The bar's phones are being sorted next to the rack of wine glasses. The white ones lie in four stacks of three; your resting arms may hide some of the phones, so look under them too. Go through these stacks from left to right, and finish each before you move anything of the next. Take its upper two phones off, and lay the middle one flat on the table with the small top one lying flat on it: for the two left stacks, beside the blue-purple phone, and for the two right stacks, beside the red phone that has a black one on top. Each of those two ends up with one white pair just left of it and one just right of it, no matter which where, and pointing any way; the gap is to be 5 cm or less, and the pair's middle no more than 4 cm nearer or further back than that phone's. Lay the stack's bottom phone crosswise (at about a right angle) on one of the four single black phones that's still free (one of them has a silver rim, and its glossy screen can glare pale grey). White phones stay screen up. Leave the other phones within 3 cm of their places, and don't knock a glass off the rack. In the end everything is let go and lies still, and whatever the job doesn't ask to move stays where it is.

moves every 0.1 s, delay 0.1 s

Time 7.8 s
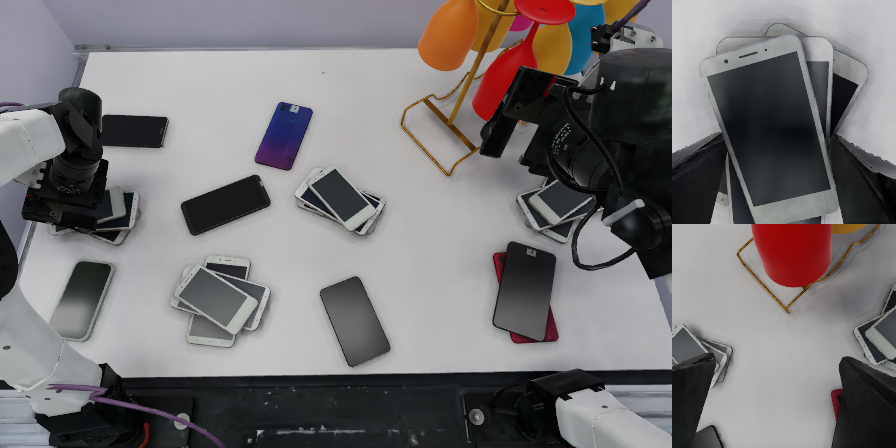C565 R561611332501553585598518488090 L389672334443582495491500600076

L501492499
L500484500
L502469502500502500490
L504455504
L514447519502511500490
L524444530504519500490
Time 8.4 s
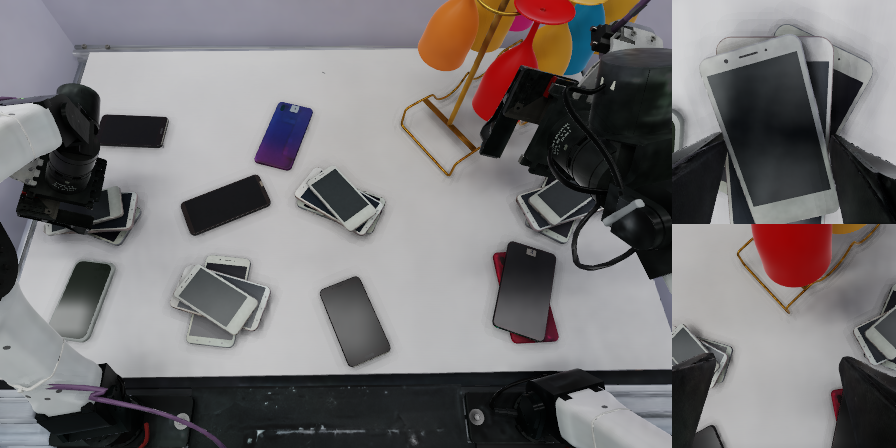C565 R561611332501553585598518488090 L389667334443582493493504600076

L533453535504525500490
L540462537504528500490
L540470537504529499490
L538476539505529498490
L537479542506529498490
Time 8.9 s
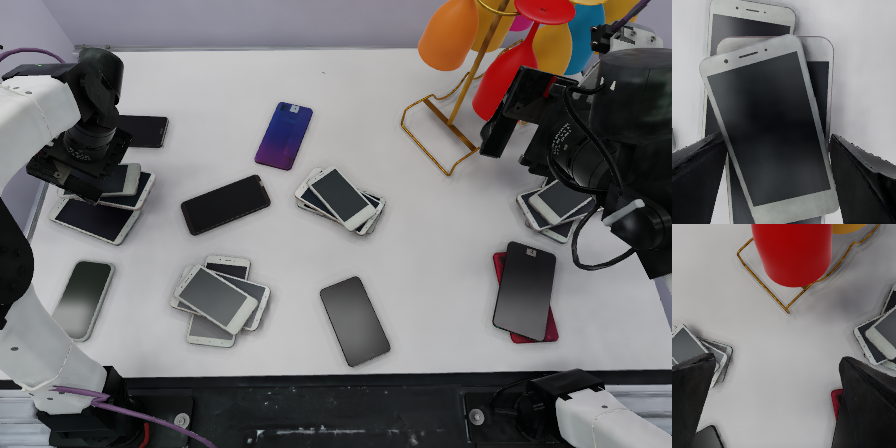C565 R561611332501553585598518488090 L401659344443582509525507597076

L539482547507529498490
L541483550507530497490
L542486552507530497490
L543487552506530497490
L543486552507530497490
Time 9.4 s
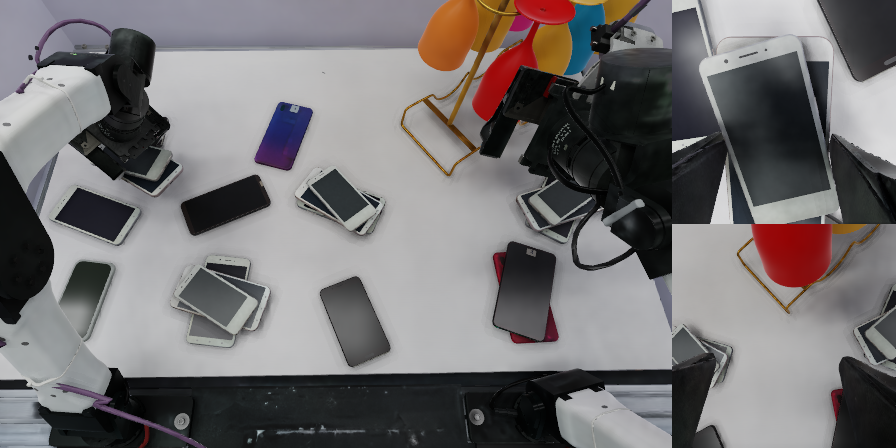C565 R561611332501553585598518488090 L412659355449583525553507585076

L544484552507531496490
L545483552508531496490
L546482552508531495490
L547482553509532495490
L548486552509532495490
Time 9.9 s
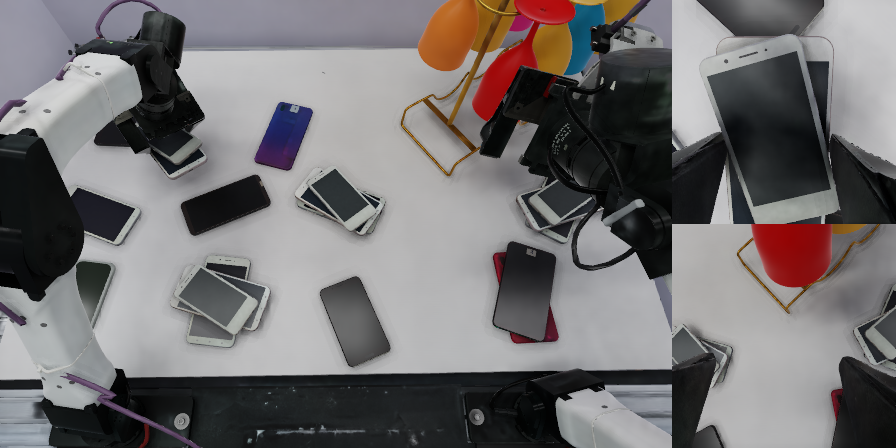C565 R561611332501553585598518488090 L425660370463584539580508559076

L549489551509532495490
L547497548509529495490
L543502545509526495490
L534498537510519494490
L527497531510514494490
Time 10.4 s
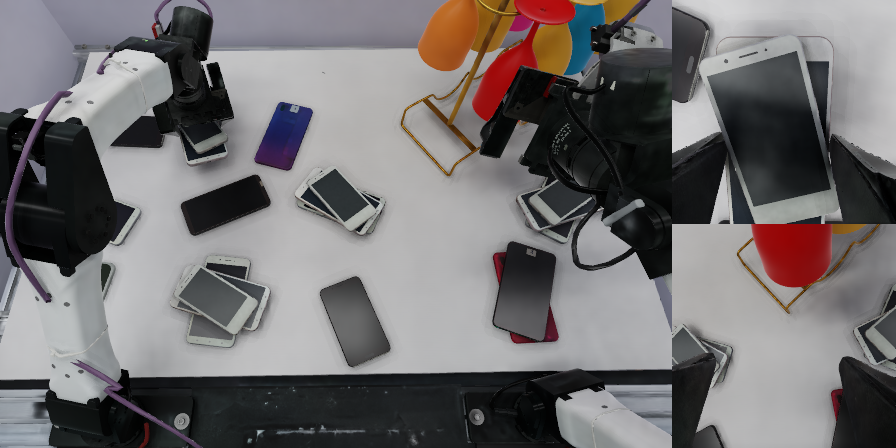C565 R561611332501553585598518488090 L435668379477586545594507534076

L522492528512509494490
L520491527512507494490
L518489524512505494490
L517494519510504495490
L516496516509504495490
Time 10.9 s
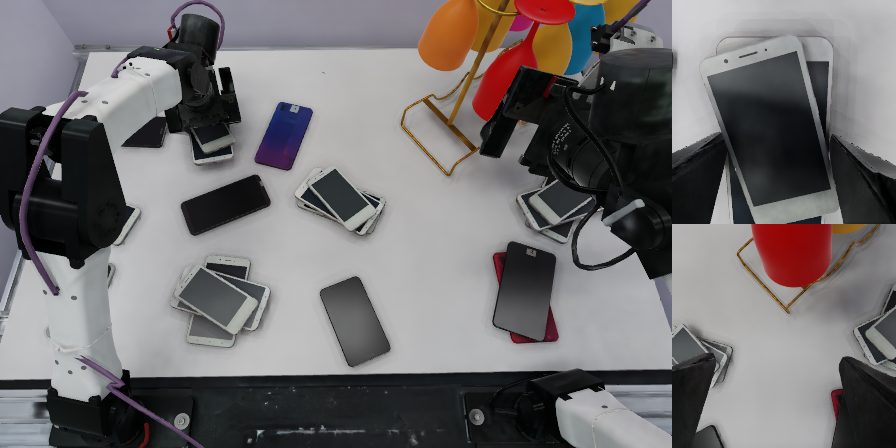C565 R561611332501553585598518488090 L438672383481585548596506528076

L516497516508504495490
L516494517509504495490
L516496516508504495490
L516498514507503495490
L516500512506503495490
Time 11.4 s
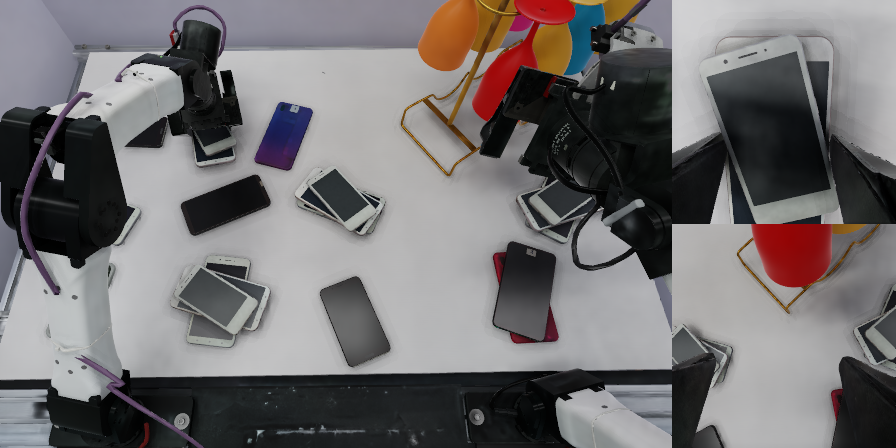C565 R561611332501553585598518488090 L438674384481584550596505527077

L515500511506503495490
L515500510505503495490
L515499509504503495490
L515499508504503495490
L515499508504503495490
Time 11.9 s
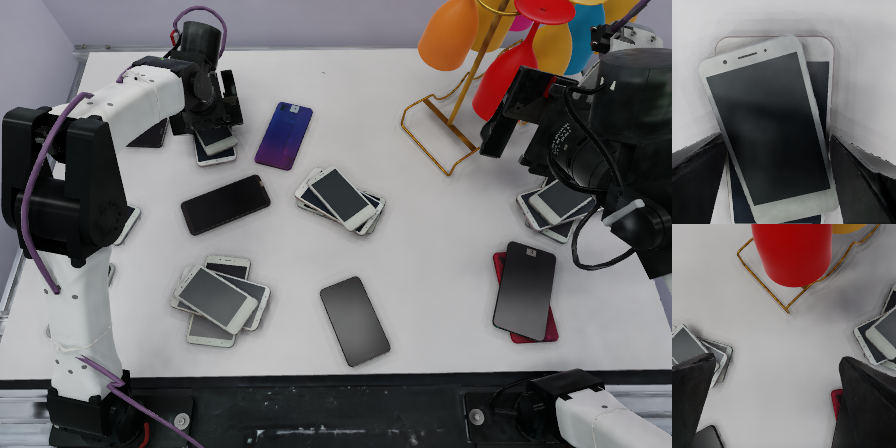C565 R561611332501553585598518488090 L438674385481584552596504527077

L515499508504503495490
L514499508504503496490
L512498506503503497490
L509498504502502498490
L506498502
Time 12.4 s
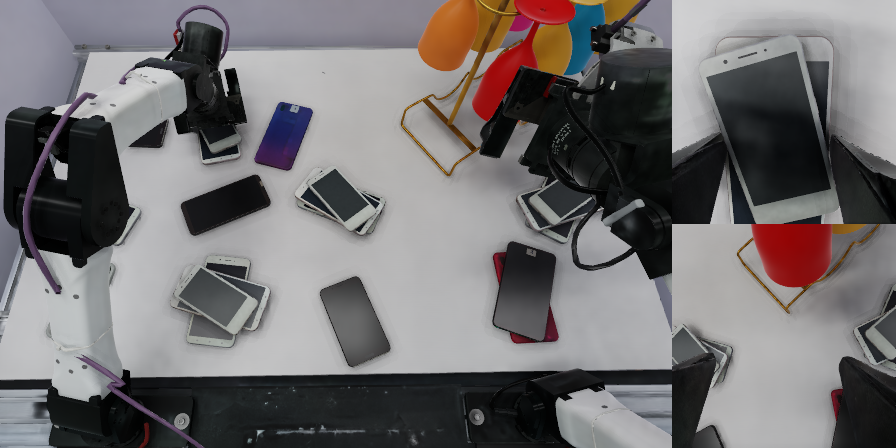C565 R561611332501553585598518488090 L441675386486583555597500525077

L502498501
L499498500
L498498500
L498498500
L498498500
L498498500
L498498500
L498498500
L498498500
L498498500
L499494500500499500514
L500490500500499500514
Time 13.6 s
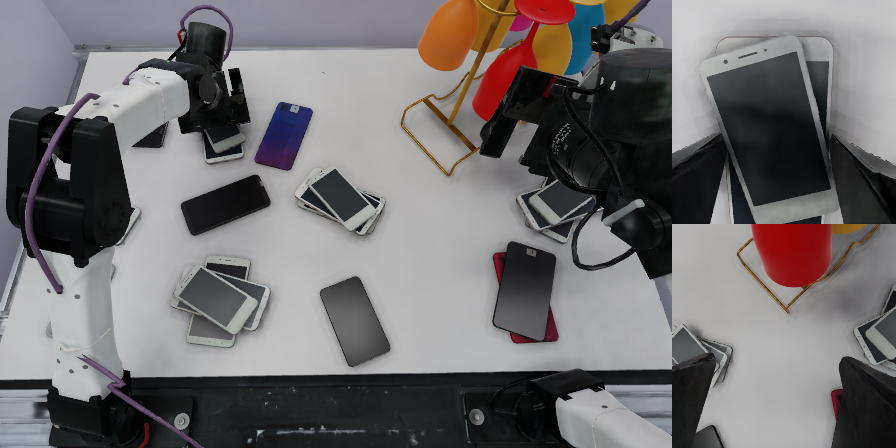C565 R561611332501553585598518488090 L442675387486582555597500524077

L500478500500499500513
L500467500
L500460499
L499456497
L487456485501493500500
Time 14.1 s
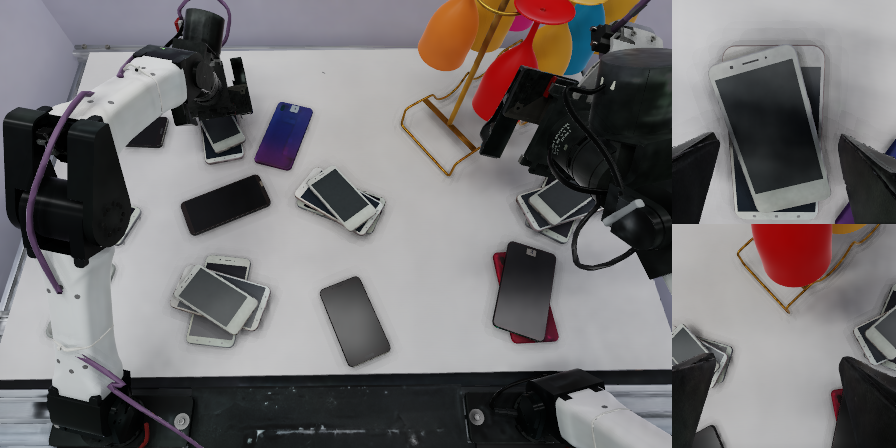C565 R561611332501553585598518488090 L442668388486583555597500524090

L476454473502488500500
L466459464503482501500
L460465461504479502500
L455475464504477502500
L452485464504476502500
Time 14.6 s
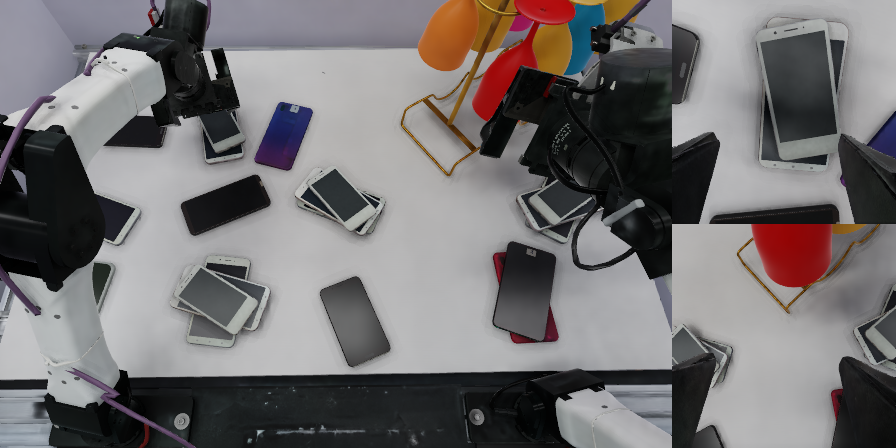C565 R561611332501553585598518488090 L435657377479582553593500537090

L453491465504476502500
L455490466505477502500
L456486469507477503500
L457484470508477503500
L456485470508476504500
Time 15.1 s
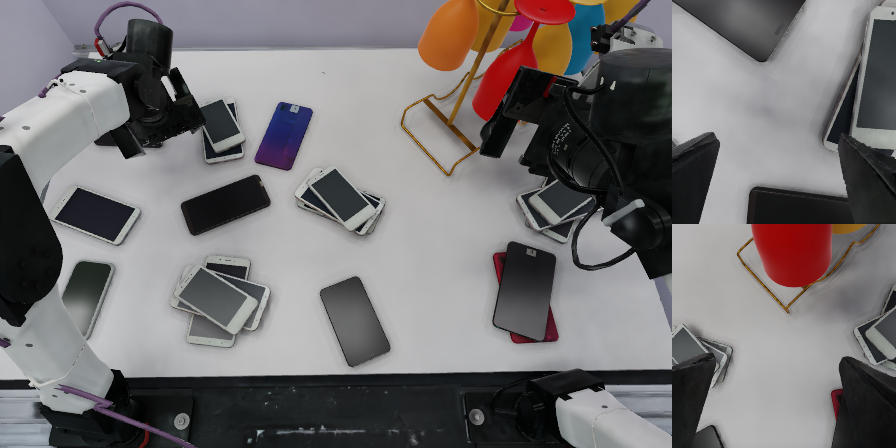C565 R561611332501553585598518488090 L422658364466582546582502557090

L456487468507476504500
L456489467506476504500
L456490465505477504500
L456490464505477504500
L456491463504477505500
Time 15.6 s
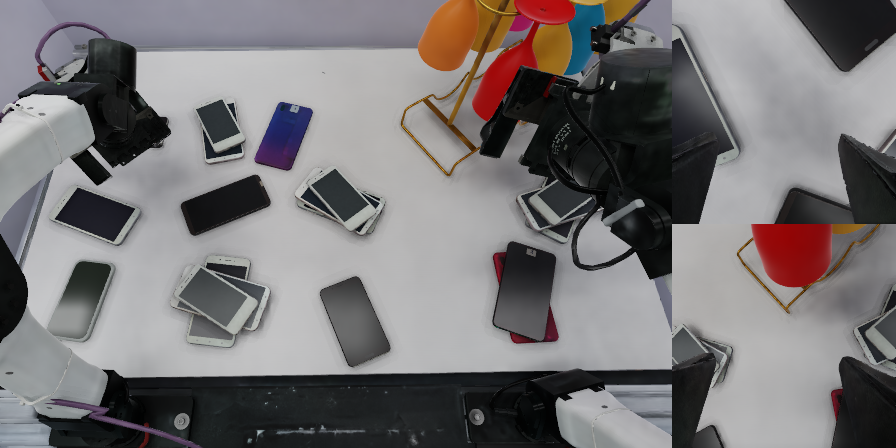C565 R561611332501553585598518488090 L409657353454579539566501575090

L456495462504477505500
L457499461503477505500
L461507463502479505500
L467511469502482505500
L473512476503485505500
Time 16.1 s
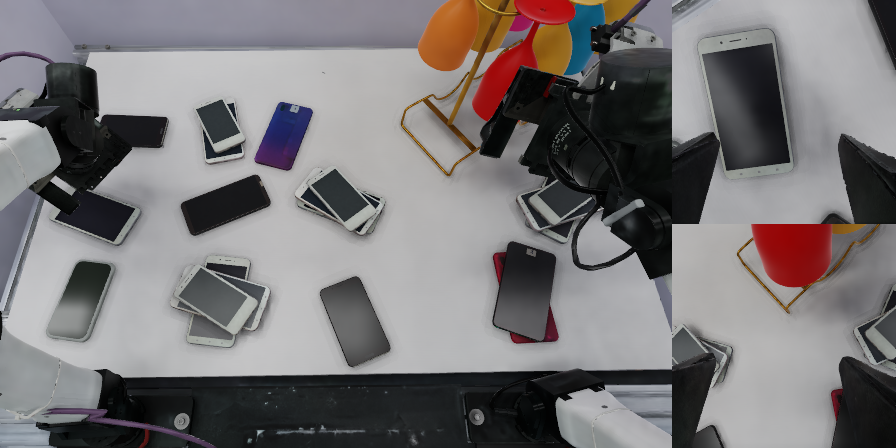C565 R561611332501553585598518488090 L394659340443577527544501590090

L481512484503489504500
L486509490503492504500
L489508494503494504500
L490508494502496504500
L491510493501496503500
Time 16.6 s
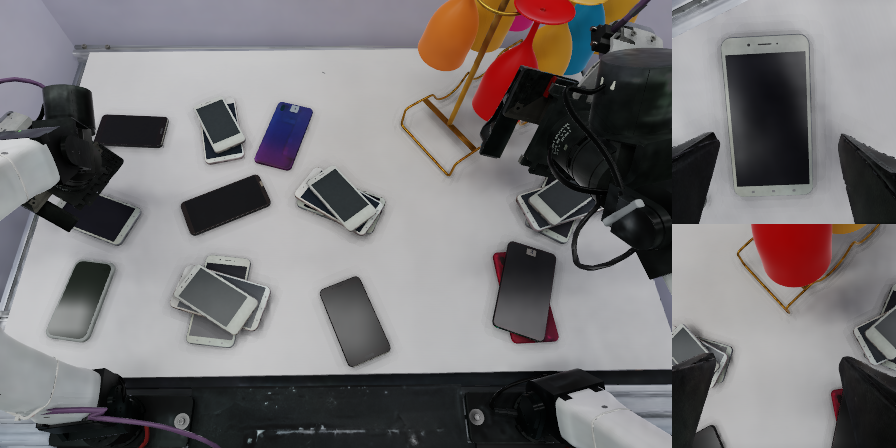C565 R561611332501553585598518488090 L391664337440576525538499592090

L491511492500496503500
L491511493500496503500
L491513492499496503500
L491513491498496503500
L491511491498496503500
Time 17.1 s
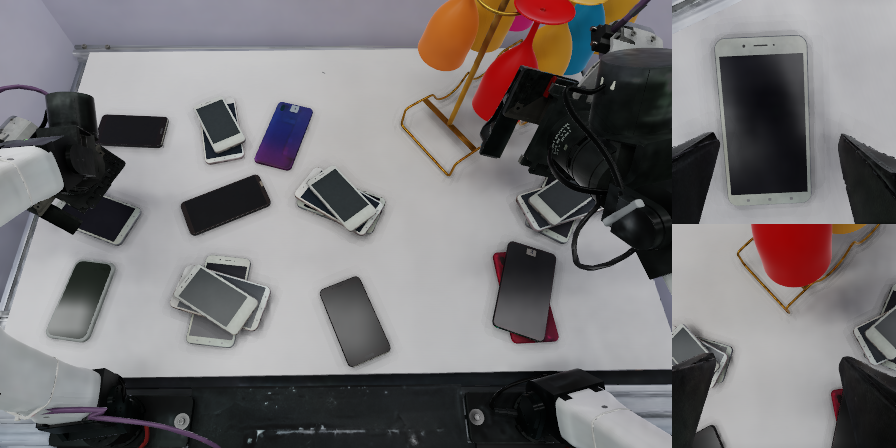C565 R561611332501553585598518488090 L391666338440575527538497592090

L491508490498496503500
L491506490498496503500
L492506490497496503500
L492506489497496503500
L493505490497497502500
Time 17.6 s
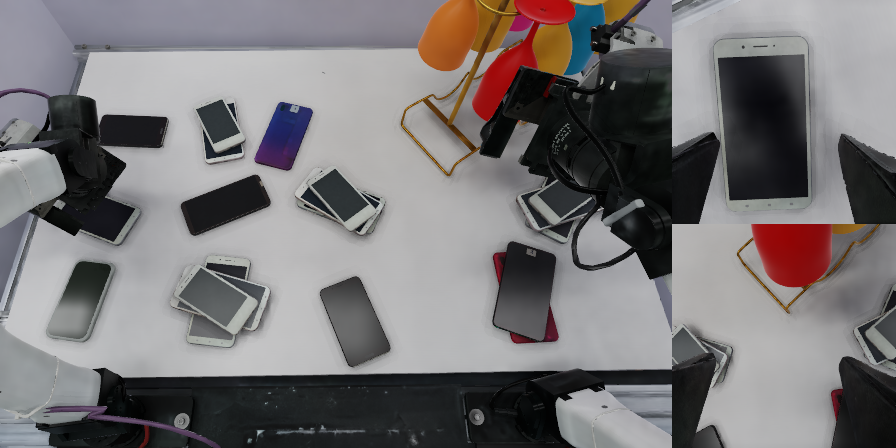C565 R561611332501553585598518488090 L390667337439575526537498593090

L495504492498498501500
L498501497
hold
hold
hold
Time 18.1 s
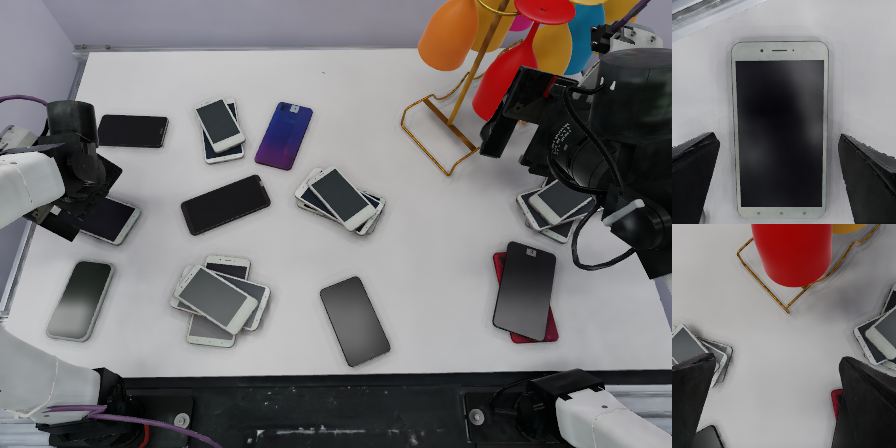C565 R561611332501553585598518488090 L389668335437574523535500594090

L501505501
L502509502
L502512502
L502511502
L501509503
L501507504
L501508504
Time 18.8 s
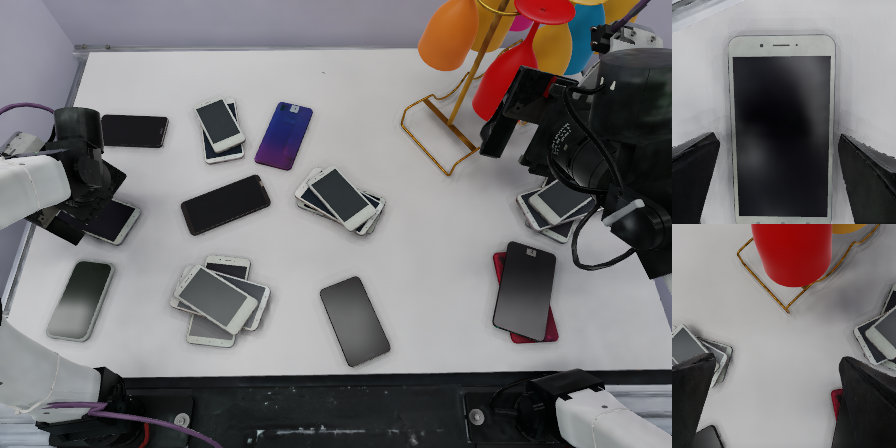C565 R561611332501553585598518488090 L389672335437575522535501594090

L502508503
L502505503
L501502503
L501500503
L501500503
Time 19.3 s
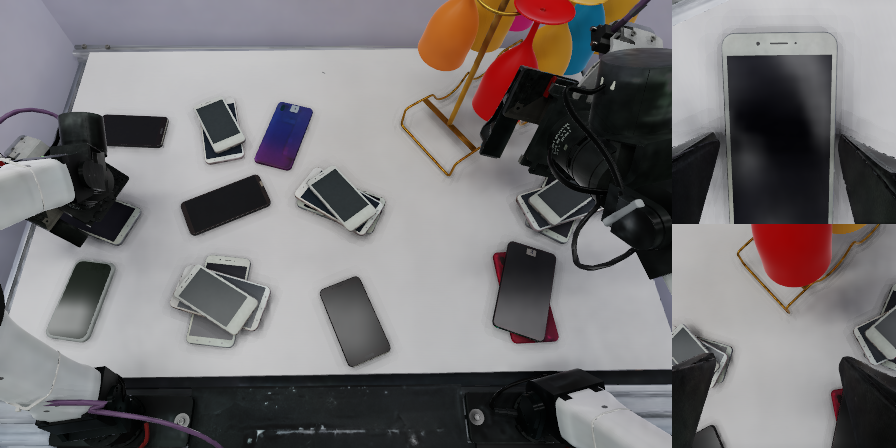C565 R561611332501553585598518488090 L389675335437575522535501594090

L502500502
L502500501
hold
hold
hold
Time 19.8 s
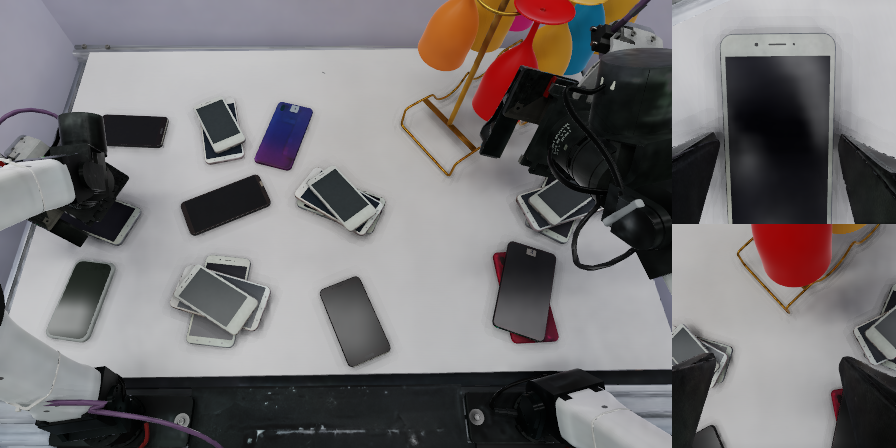C565 R561611332501553585598518488090 L389675335437574523535500594090

hold
L500499501500500500460
L500500501500500500460
L500500500500500500460
L500500500500500500460
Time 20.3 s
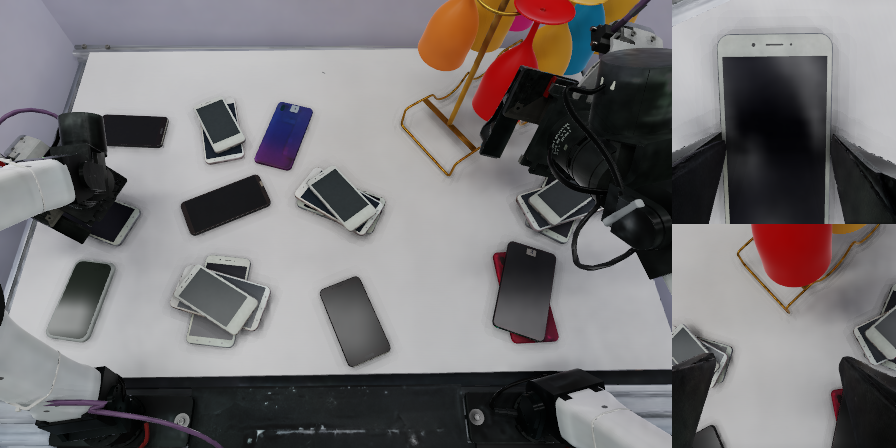C565 R561611332501553585598518488090 L389675335437574523535500594078

L500500500500500500460
L500492500
L500484500
L502469499
L503454497
L515444484501497500490
L527437473504494501490
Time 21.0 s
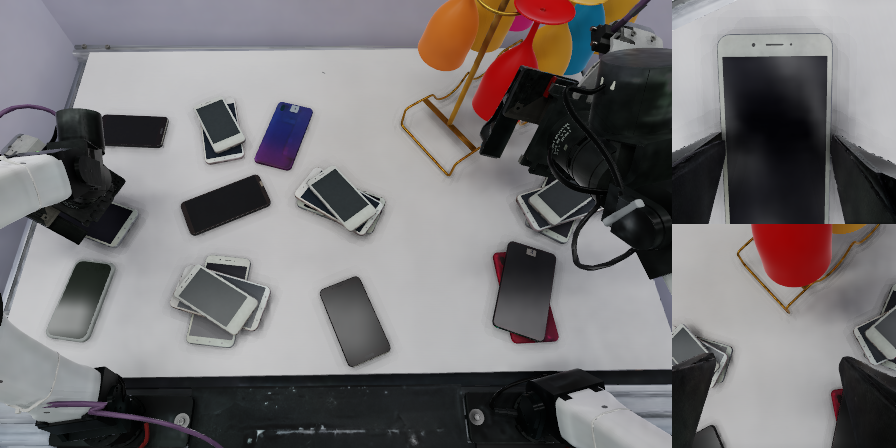C565 R561611332501553585598518488090 L389669333438576520534503594078

L531450461504493501490
L526465454502491502490
L512481448500489502490
L504493442497489502490
L496497442497489502490
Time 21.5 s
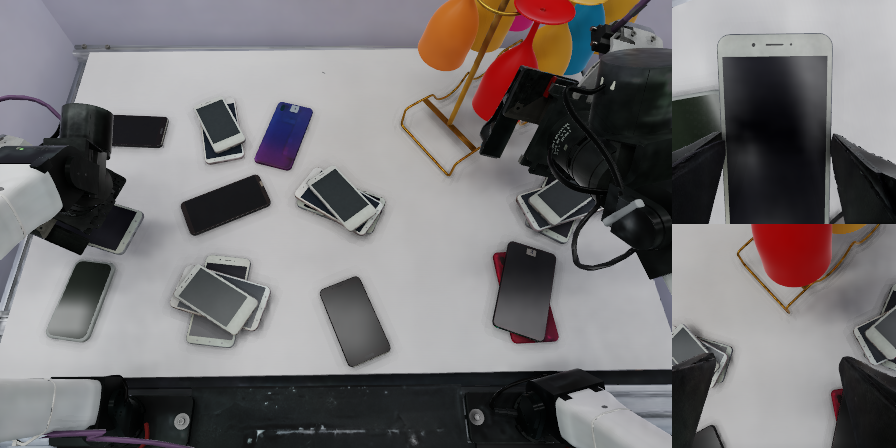C565 R561611332501553585598518488090 L400658319437576518527499596078

L492496445499490503490
L485499451500491503490
L481503454500492503490
L483503468500494503490
L485508477499496503490
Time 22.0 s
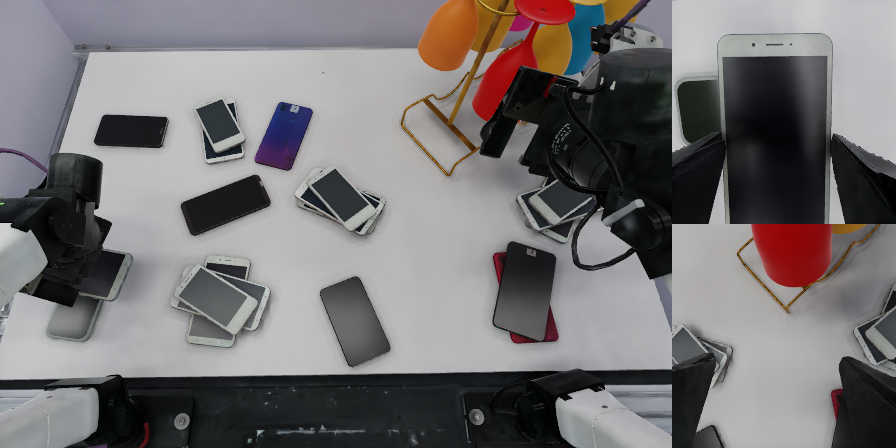C565 R561611332501553585598518488090 L397660300436576510515499599078

L488511486500499503490
L488513489500500503490
L490512493500500503490
L493508501502501503490
L494507505502502503490
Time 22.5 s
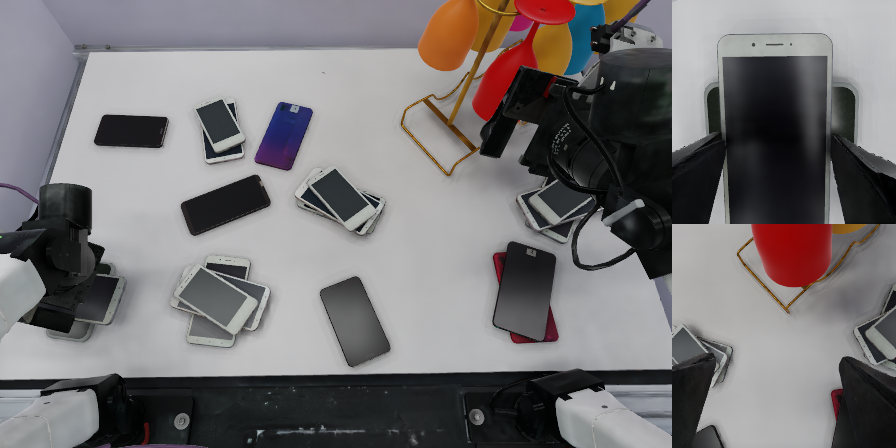C565 R561611332501553585598518488090 L394666295436576508513501599078

L495507503501502503490
L495507502
L495506501
L495506501
L495506501
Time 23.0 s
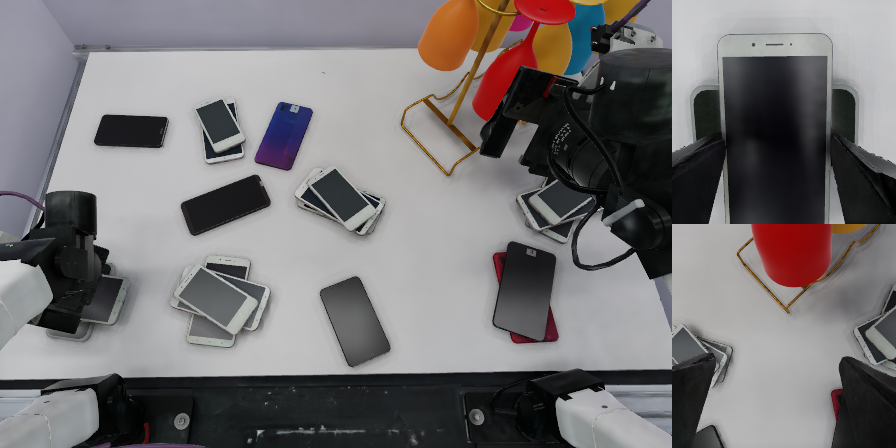C565 R561611332501553585598518488090 L394670296435576510514499599078

L495504501
L496502501
L496499501
L496498500
L496498499
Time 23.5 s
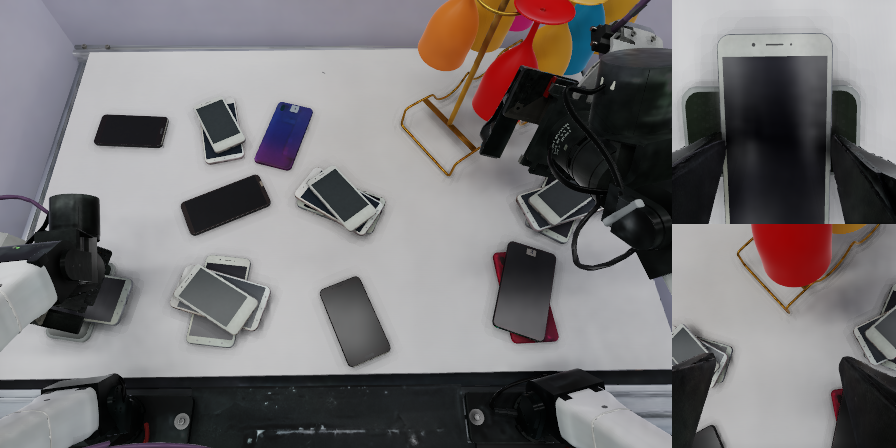C565 R561611332501553585598518488090 L394672296435575510514499599078

L496498499
L496498498
L496498498
L497498499
L498499500
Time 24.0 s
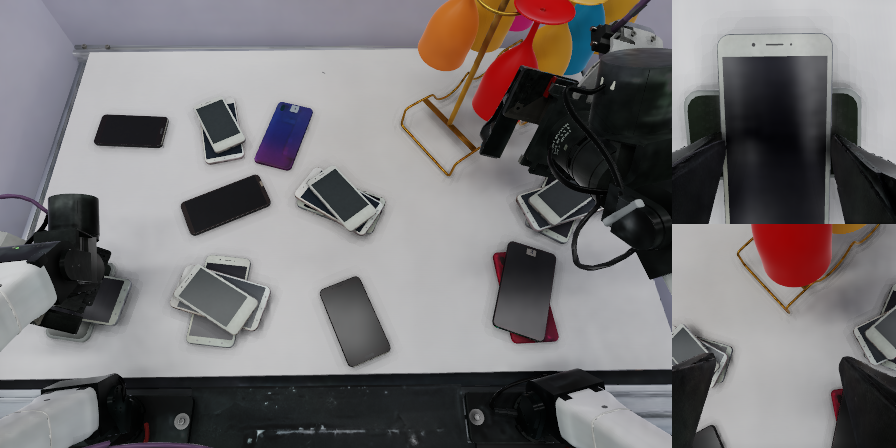C565 R561611332501553585598518488090 L393672296434575510515500599078

hold
hold
hold
hold
R493503498499497500500 L501498500500499500514
R486506496498495500500 L501495499500499500512
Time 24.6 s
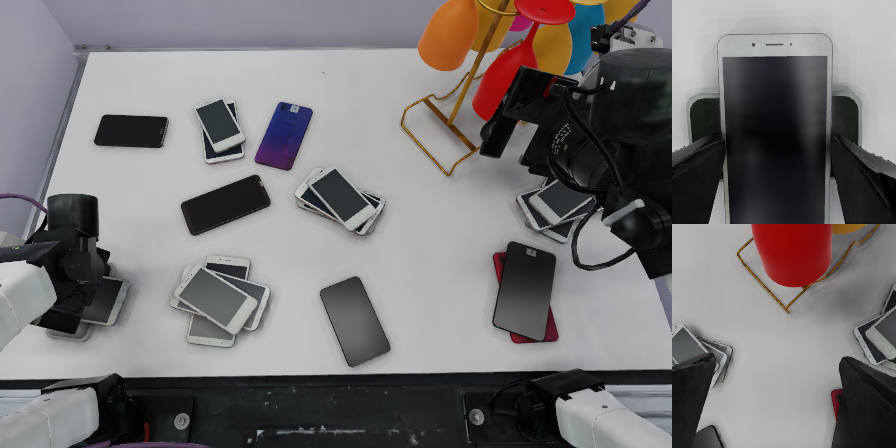C565 R561611332501553585598518488090 L393671296434574510515500599078

R472511492496490499500 L501487499500499500512
R463516488495487498500 L502479500
R460521486493485498500 L502465502501502497500
R462525486492486497500 L502455502501504496500
R475523490492491497500 L503463499499504495500
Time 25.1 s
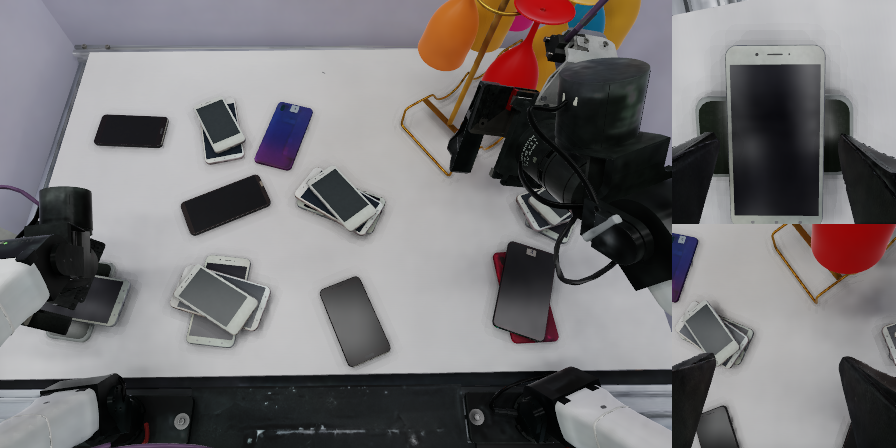C565 R548613328487555582598517504090 L392663297432572512515498599089

R472524489492490497500 L505468496496512491500
R469524488492489496500 L507475495492519486500
R462526486492486496500 L507475496491525482500
R459528484491484495500 L509472502492529481500
R461528485492485495500 L513480505493527483500
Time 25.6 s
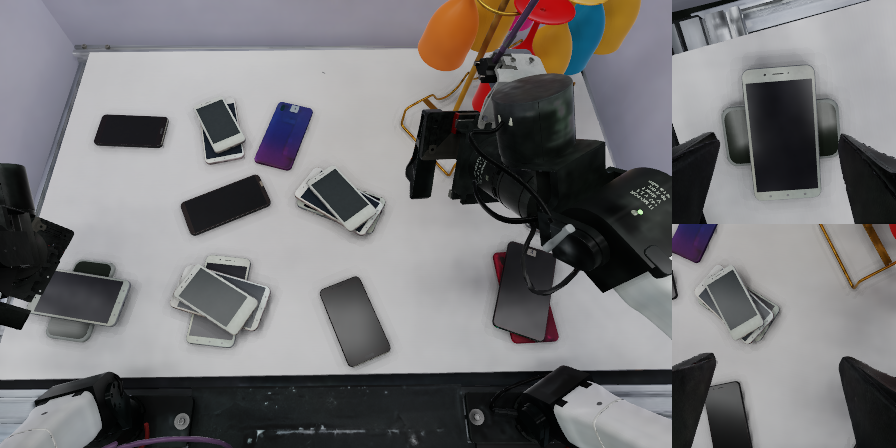C565 R536618324477560576597515518090 L388651296438577516524499597089

R461527485492485495500 L516489504494524485500
R459526485493484495500 L517498503495518488500
R459524486494484495500 L516501503497512490500
R458521487495483495500 L514501504499508492500
R457517489496483496500 L512499506501506493500
